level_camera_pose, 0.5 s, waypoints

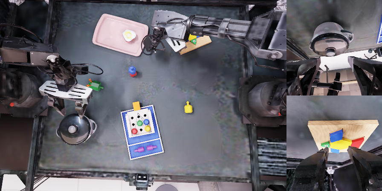R 155 652 343, 46 86 21, -41 0 91, 33. L -237 578 28, -4 80 -60, 98 -9 -18, 54. Camera 708, 0 99 15, 100 0 0
R539663336546586521459500591033 L441644257496580440598491482054

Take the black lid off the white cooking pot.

L438645248486586452596500471054
